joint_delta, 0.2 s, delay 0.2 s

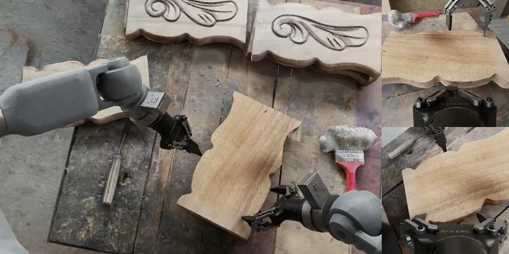R joints 22 14 -94 128 77 -32 -5, 287 -132 55, 13 55 -83, 78 -58 -26, 102. L joints -7 -43 73 -92 -42 8 52, 384 19 50, -22 -66 -72, -96 27 5, 0. Camera 88 -11 1183, 30 5 -95, 17 -98 0

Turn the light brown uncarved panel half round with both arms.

R548546499387332543221499 L575586451351438590336500
